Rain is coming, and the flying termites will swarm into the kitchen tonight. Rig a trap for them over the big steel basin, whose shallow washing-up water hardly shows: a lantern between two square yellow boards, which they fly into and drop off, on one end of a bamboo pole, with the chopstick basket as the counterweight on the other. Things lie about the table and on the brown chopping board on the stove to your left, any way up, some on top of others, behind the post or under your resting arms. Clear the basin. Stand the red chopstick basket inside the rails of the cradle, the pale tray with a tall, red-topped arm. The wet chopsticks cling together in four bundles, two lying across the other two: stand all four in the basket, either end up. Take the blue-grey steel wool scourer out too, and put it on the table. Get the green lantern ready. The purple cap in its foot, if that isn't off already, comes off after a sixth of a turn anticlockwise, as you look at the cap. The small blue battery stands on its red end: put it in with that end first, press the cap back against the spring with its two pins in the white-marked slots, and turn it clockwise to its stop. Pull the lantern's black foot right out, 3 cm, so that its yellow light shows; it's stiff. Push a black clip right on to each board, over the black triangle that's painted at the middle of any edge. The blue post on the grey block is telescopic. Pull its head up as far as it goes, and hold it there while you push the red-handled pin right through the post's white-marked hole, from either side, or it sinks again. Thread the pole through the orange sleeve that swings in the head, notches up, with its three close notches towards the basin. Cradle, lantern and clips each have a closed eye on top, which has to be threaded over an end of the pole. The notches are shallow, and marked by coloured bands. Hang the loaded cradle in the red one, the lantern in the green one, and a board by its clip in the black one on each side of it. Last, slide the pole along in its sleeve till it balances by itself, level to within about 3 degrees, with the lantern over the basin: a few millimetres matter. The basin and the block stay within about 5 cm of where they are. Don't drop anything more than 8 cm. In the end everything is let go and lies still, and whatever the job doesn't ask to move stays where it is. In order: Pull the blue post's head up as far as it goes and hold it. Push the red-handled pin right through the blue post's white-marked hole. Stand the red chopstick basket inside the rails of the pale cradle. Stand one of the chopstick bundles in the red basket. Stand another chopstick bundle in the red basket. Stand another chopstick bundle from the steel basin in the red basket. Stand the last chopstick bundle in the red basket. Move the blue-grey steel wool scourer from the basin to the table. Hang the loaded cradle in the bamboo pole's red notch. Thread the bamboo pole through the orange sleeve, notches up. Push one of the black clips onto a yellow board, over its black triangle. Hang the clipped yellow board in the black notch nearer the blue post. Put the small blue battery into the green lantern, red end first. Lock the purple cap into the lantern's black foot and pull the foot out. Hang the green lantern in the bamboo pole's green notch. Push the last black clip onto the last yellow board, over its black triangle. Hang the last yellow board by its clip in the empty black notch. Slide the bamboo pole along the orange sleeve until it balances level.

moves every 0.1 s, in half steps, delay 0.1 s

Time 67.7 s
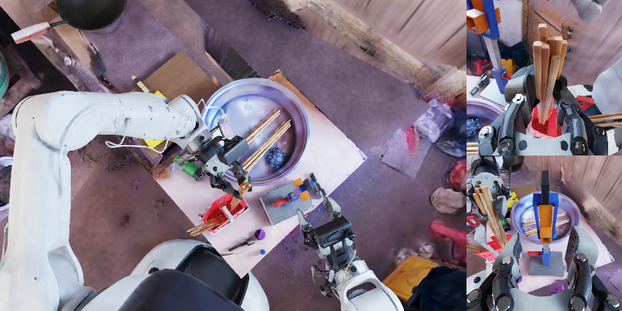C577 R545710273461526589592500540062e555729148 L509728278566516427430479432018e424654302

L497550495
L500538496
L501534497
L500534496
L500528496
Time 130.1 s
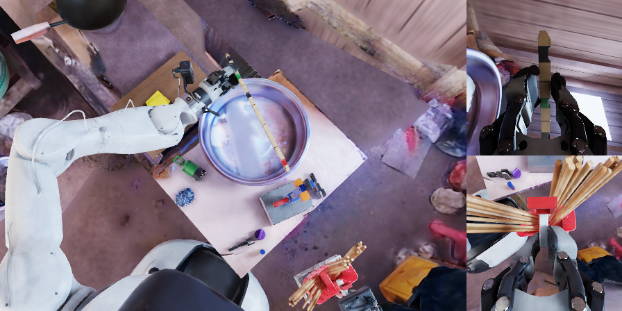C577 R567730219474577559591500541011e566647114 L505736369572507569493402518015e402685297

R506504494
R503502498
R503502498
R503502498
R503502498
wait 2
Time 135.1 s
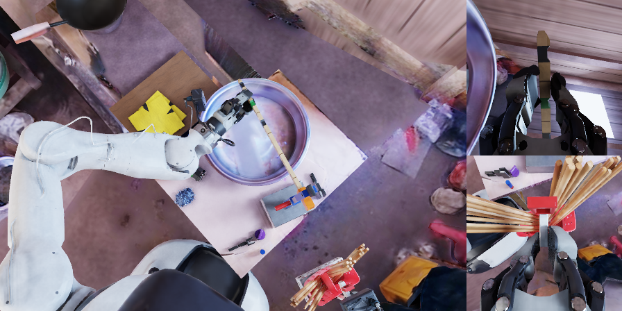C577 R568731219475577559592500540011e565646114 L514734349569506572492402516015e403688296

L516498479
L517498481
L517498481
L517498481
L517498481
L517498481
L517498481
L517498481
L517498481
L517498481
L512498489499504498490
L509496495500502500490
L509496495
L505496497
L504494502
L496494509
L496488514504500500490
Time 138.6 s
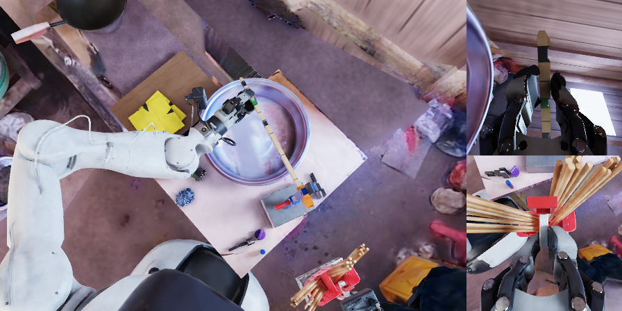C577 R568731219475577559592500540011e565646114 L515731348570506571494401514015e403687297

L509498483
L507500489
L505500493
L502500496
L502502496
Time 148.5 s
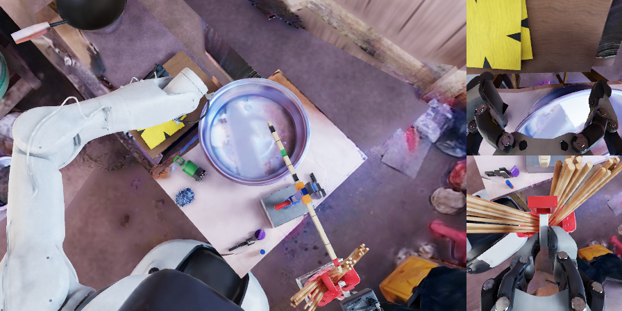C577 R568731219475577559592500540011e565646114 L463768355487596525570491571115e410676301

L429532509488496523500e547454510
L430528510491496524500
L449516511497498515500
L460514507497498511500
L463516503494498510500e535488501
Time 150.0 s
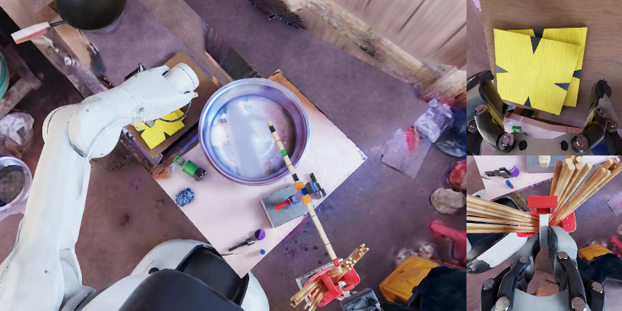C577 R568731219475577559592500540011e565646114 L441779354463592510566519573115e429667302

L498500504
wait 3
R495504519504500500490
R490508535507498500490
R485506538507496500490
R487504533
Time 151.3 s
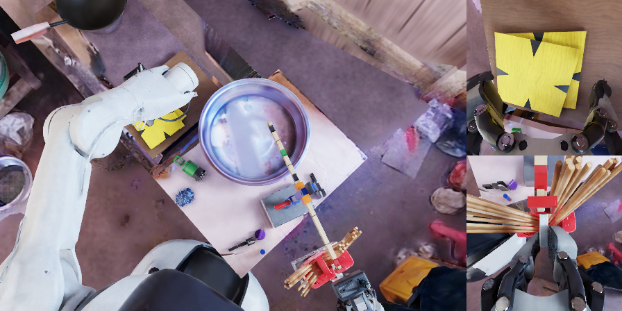C577 R565732229474575561591498540011e573653119 L441779355462592510566519573115e430667302

R487498526
R489506518
R495516507
R498524504
R497524506
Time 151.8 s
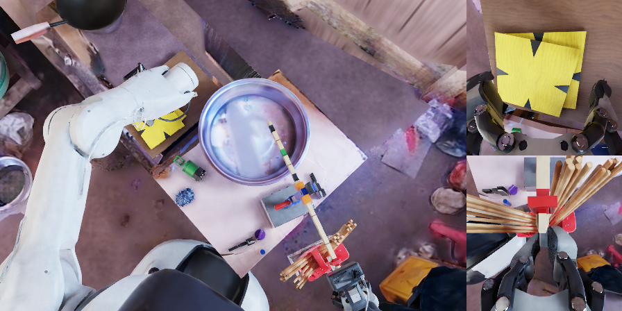C577 R563734233474574562591498541011e577657121 L441779355462592510566519573115e430667302

R495520507
R498512504
R498510504
R497512506
R497514506
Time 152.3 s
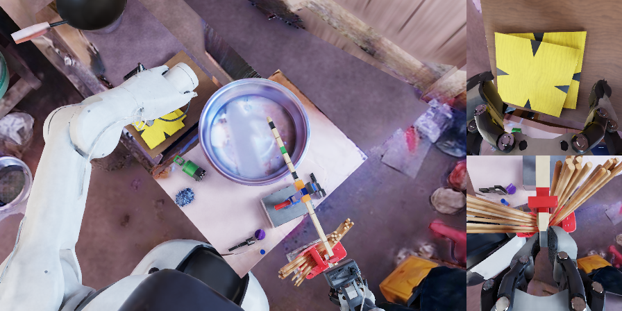C577 R562738235474575561591498541011e579659123 L441779355462592510566519573115e430667302

R497514506
R497512506
R498508504
hold
hold
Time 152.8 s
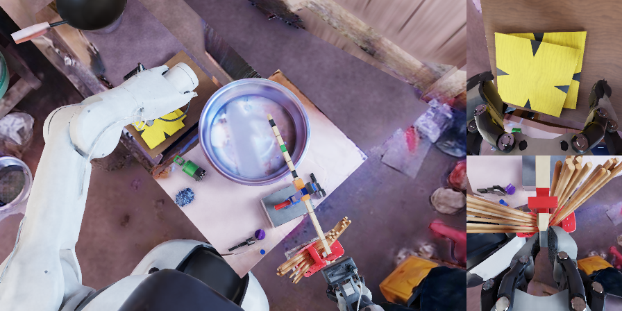C577 R562740235474575561591498541011e580661125 L441779355462592510566519573115e430667302

hold
hold
R500500500501500502514
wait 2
R501502497500500500491
R501502497500500500489
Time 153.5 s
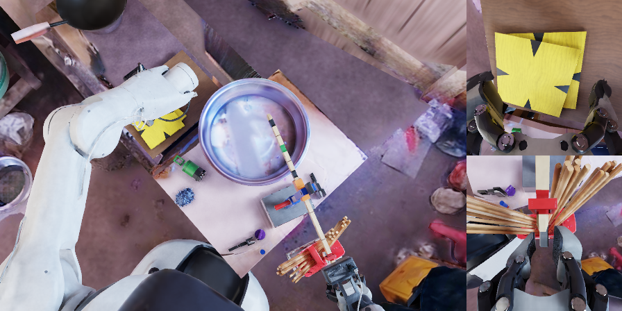C577 R562740236474574562591498541022e580661125 L441779355462592510566519573115e430667302

R499502498500500500493
hold
hold
hold
hold
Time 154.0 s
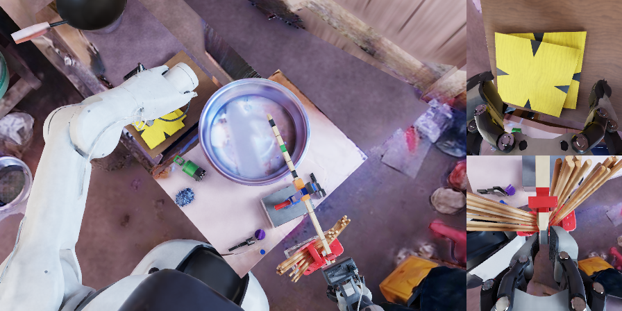C577 R562740236474574562591498541013e580661125 L441779355462592510566519573115e430667302

hold
hold
hold
hold
hold
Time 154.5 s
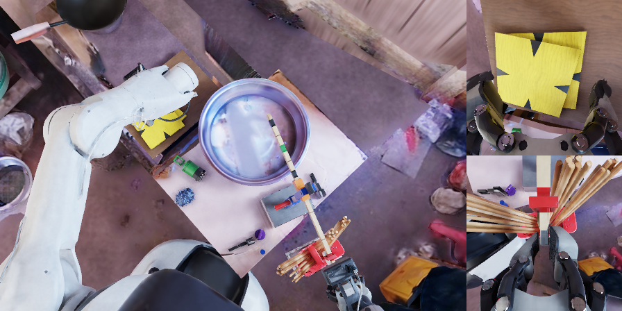C577 R562740236474574562591498541013e580661125 L441779355462592510566519573115e430667302

R500500500500500500506
R500500500500500500506
hold
hold
hold
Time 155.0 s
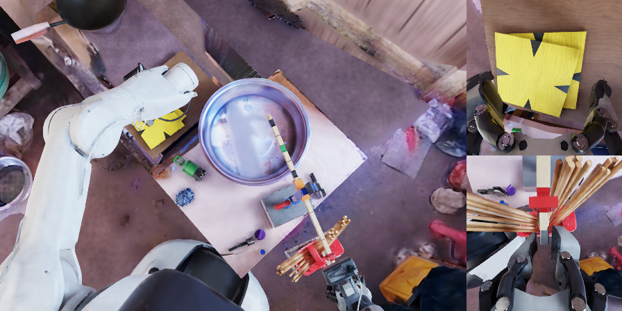C577 R562740236474574562591498541018e580661125 L441779355462592510566519573115e430667302

hold
R500500500500500500518
R500500500500500500518
R500500500500500500511
hold
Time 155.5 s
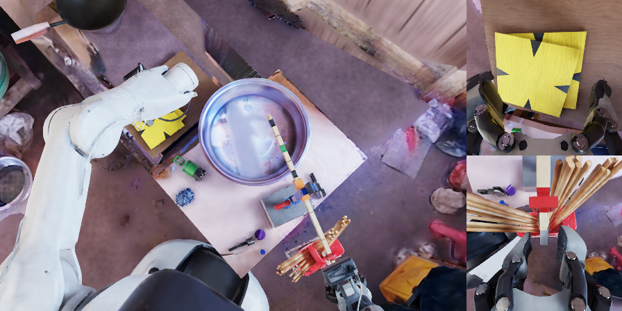C577 R562740236474574562591498541036e580661125 L441779355462592510566519573115e430667302

hold
hold
hold
hold
hold
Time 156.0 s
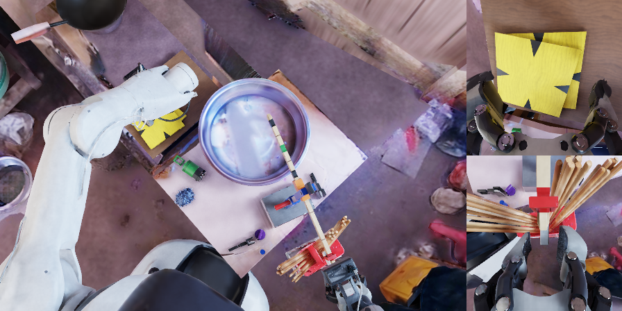C577 R562740236474574562591498541036e580661125 L441779355462592510566519573115e430667302

hold
hold
hold
hold
hold
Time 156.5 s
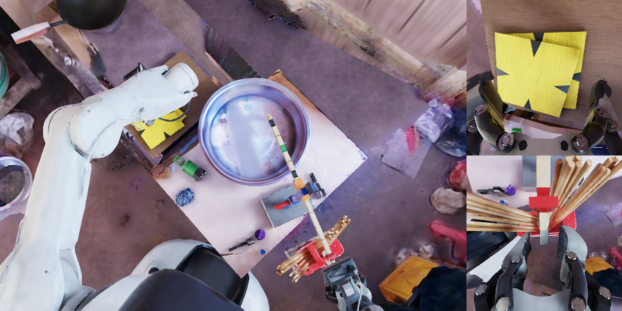C577 R562740236474574562591498541036e580661125 L441779355462592510566519573115e430667302

hold
hold
hold
hold
hold
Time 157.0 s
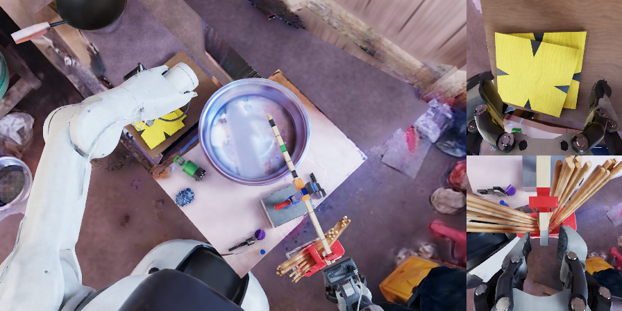C577 R562740236474574562591498541036e580661125 L441779355462592510566519573115e430667302

hold
hold
hold
hold
hold
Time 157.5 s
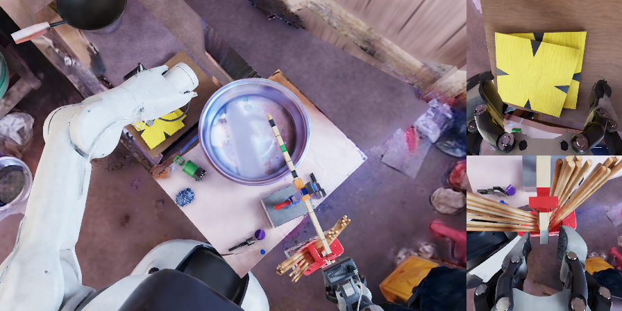C577 R562740236474574562591498541036e580661125 L441779355462592510566519573115e430667302

hold
hold
hold
hold
hold
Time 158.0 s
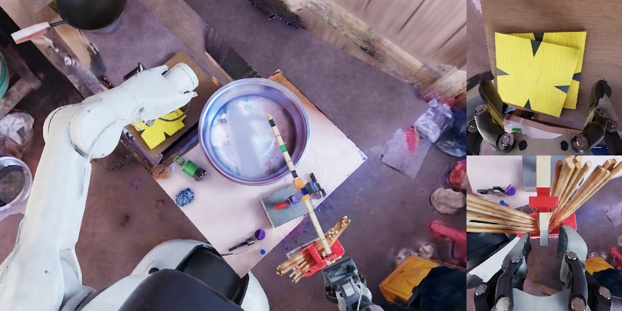C577 R562740236474574562591498541036e580661125 L441779355462592510566519573115e430667302

hold
hold
hold
hold
hold
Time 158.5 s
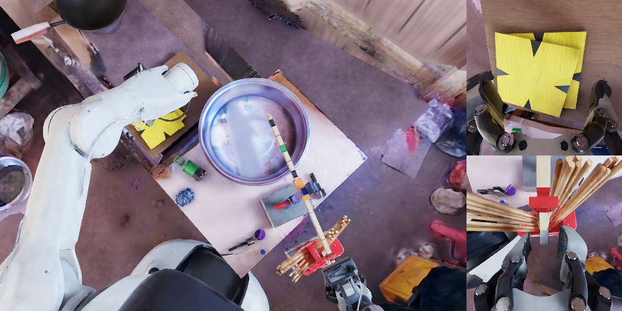C577 R562740236474574562591498541036e580661125 L441779355462592510566519573115e430668302

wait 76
L507514496
L511524491499498498500
L516528488
L514522492e528510493
L514518492e531506494
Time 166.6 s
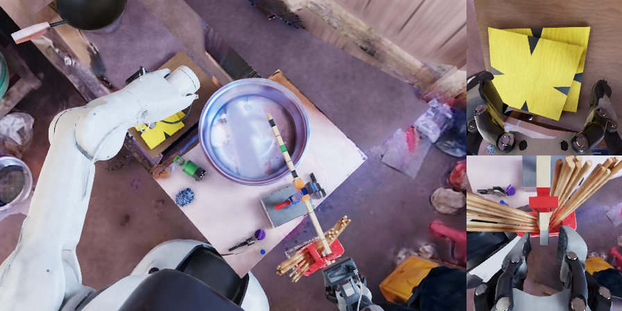C577 R562740236474574562591498541036e580661125 L443784353464593509565518574115e432670301

L503510498
L503510501
L503516498
L503518498
L503514498e522506494
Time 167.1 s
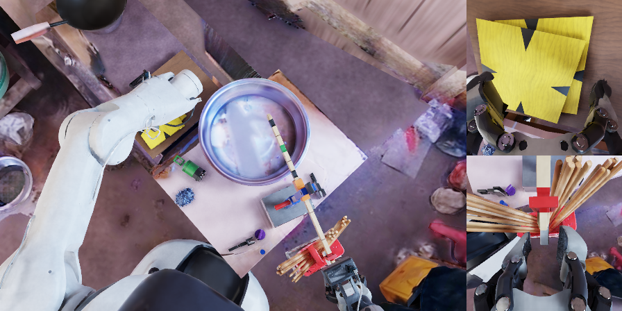C577 R562740236474574562591498541036e580661125 L443787353463592509565519574115e436672300

L503508498e520500495
hold
hold
hold
hold
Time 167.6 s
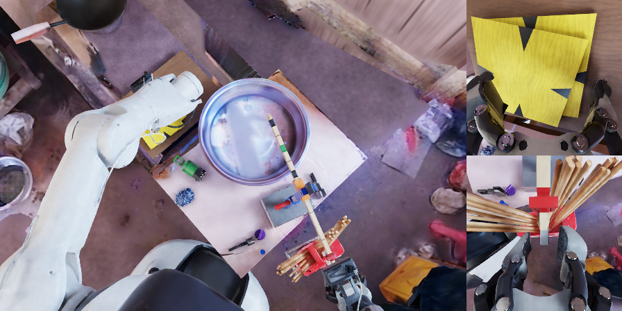C577 R562740236474574562591498541036e580661125 L444788353463592509565519573115e437672300

L496500493
L488500486
L475500480
L473498481
L482498485
L484502484e506484499
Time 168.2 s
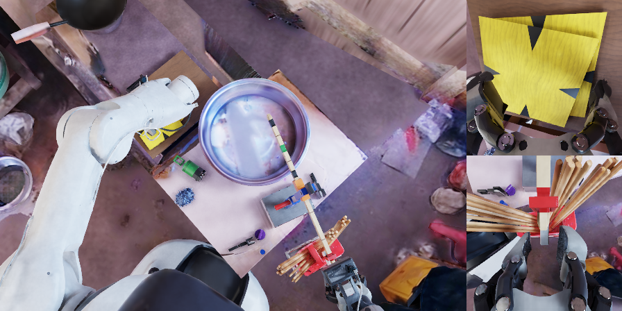C577 R562740236474574562591498541036e580661125 L441788350463592510566518573115e436669300

L484502484e509484499
L478502482
L481502483
L488496486
L492488491
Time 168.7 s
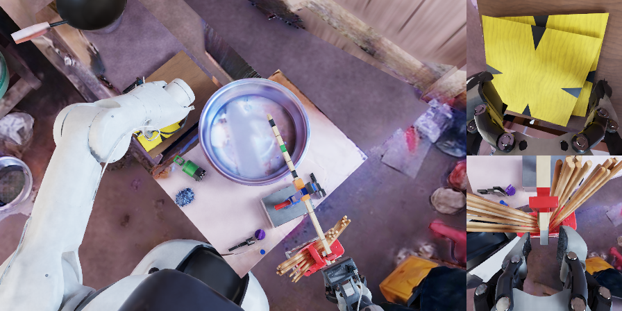C577 R562740236474574562591498541036e580661125 L438787348464593511566517573116e436666301

L495490496
L496494500e508494498
L495500499e508496498
hold
hold
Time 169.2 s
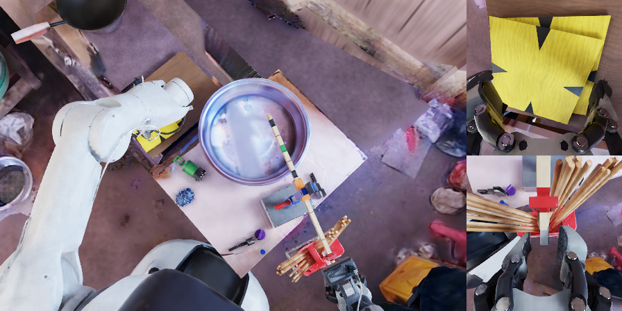C577 R562740236474574562591498541036e580661125 L437786347463592509565519573116e436664300

hold
L503508501
L504516502
L497512495
L490506487
L486504483
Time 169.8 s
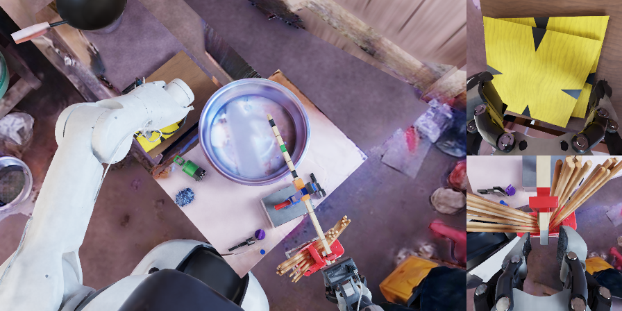C577 R562740236474574562591498541036e580661125 L438788348463592510566518573116e437665300

L482504480
L485496486e506486499
L490490490e510484497
L490492487
L488496479
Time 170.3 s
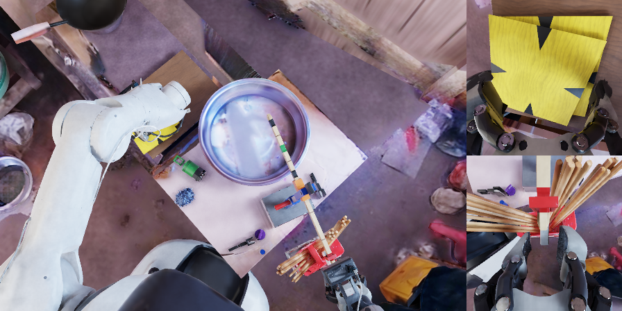C577 R562740236474574562591498541036e580661125 L436786345463592510565518573116e437662300

L478500473
L472500475
L477500481
L481500483
L481500483
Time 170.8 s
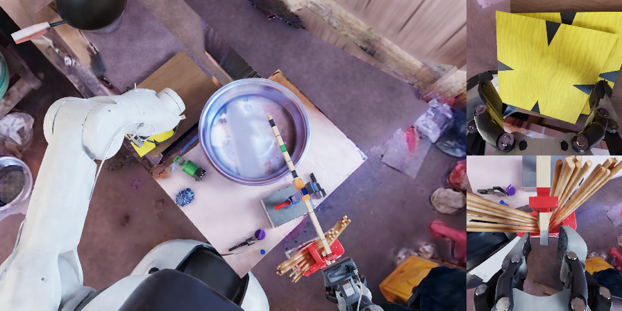C577 R562740236474574562591498541036e580661125 L432786340463593510566518573116e435658301

L479500484
L481500488
L487500494
L488500491
L485500490
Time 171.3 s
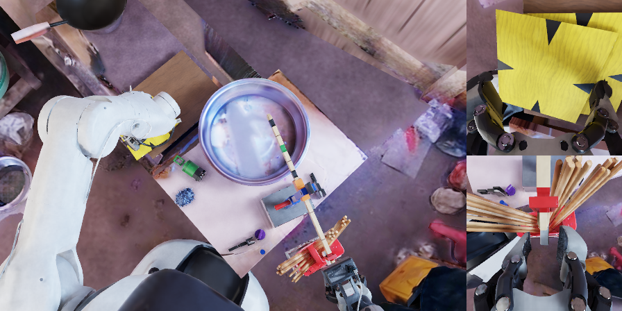C577 R562740236474574562591498541036e580661125 L429786337463593510566518573117e433657301

L483500487
L486500492
L493500495
L495500499
L495500499
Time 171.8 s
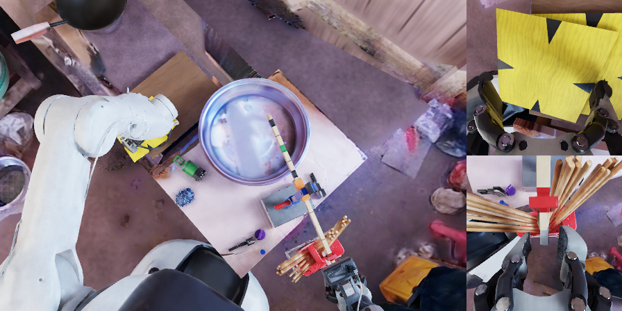C577 R562740236474574562591498541036e580660124 L427786336463593510566518573117e432655301

L495500499
L495500499
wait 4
R509474479 L505472504
R518450460 L509444511502500496500
R519432464495490496500 L502446512512502484460
R508428474489480493500 L490462503520504475460
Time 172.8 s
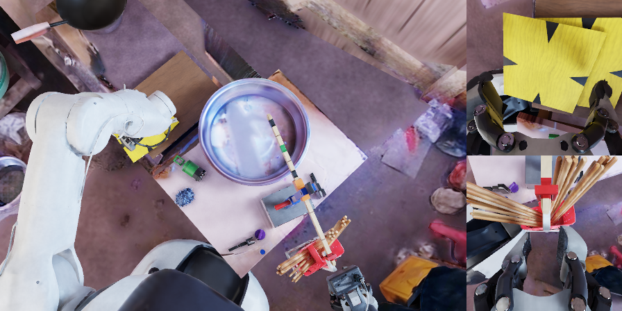C577 R563734230472575560591500542036e576656121 L428780337466593512566515573111e430650300

R505450493494486494500 L485480490512502484460
R501458506492482493500 L487482489511502482460e437472495
R489458509484470493500 L489480497520506475460e418470489
R482448522486464492500 L478480485522504469469
R479452524487466494500 L477482481520504470485
